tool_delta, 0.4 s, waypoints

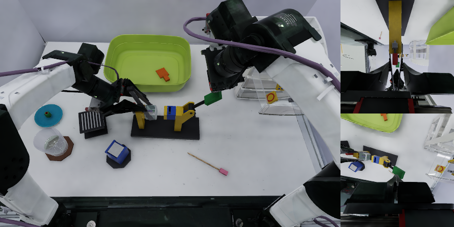R 129 433 327, -10 87 47, 97 -1 23, 0. L -81 533 333, 70 71 -4, 6 0 100, 42. Camera 704, 2 87 49, 100 -3 0

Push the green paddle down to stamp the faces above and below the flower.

R487506522500496500500 L500500500500500500458
